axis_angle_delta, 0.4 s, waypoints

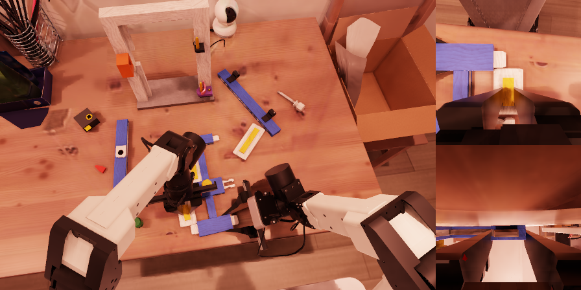R 254 -51 14, -6 87 -49, -100 -6 1, 38. L 297 52 24, -34 0 -94, -6 100 2, 15. Camera 152 -4 752, 40 -7 -91, -16 -99 0

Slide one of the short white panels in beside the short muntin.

right position: 0.0 -0.4 -0.9; rotation: -0.94 -0.01 -0.35 2.7; gripper: 0.0
left position: 0.0 0.5 0.2; rotation: -0.95 -0.16 0.26 1.0; gripper: 0.0
